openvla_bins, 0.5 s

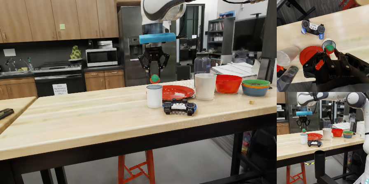R 72 -75 796, 7 96 27, -100 7 2, 39. Camera 305, -6 -96 -28

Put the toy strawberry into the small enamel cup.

129 144 132 128 128 128 0
